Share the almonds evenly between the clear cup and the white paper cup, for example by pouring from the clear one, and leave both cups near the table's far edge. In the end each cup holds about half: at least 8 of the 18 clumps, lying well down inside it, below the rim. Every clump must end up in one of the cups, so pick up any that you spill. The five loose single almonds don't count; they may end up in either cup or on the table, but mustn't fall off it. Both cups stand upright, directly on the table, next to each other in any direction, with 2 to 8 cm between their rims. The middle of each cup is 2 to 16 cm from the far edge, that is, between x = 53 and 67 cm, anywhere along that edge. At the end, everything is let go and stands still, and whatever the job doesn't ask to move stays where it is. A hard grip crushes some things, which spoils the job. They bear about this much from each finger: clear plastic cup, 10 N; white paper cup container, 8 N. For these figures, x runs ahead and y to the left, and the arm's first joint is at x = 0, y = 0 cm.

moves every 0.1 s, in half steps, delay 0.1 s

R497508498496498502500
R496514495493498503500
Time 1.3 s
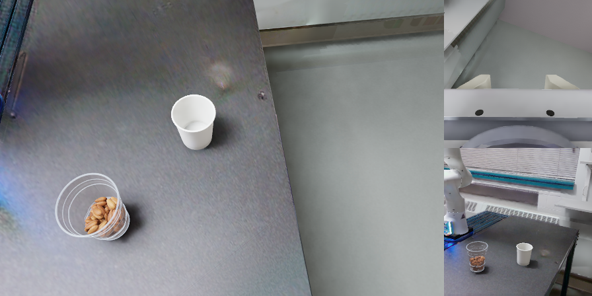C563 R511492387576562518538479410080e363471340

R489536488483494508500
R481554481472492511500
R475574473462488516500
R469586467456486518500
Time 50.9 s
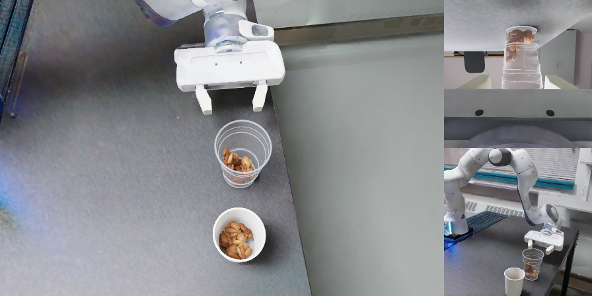C563 R501619331509524403600500509079e422515357

hold
hold
hold
hold
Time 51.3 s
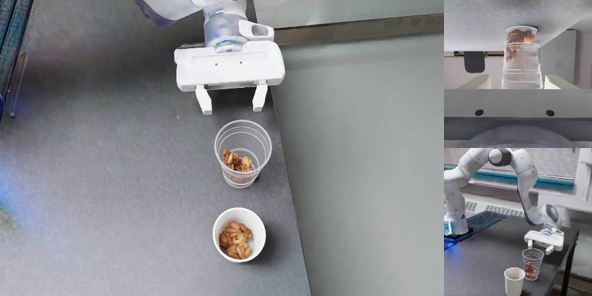C563 R501619331509524403600500509079e422515357

hold
hold
hold
hold
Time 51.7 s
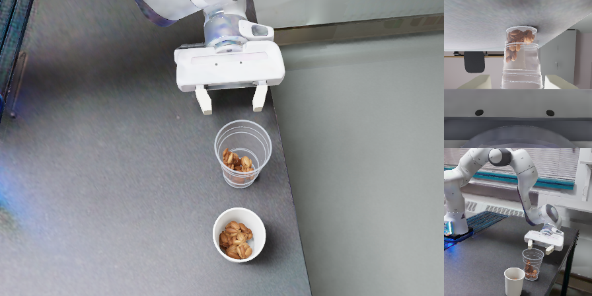C563 R501619331509524403600500509079e422515357

done
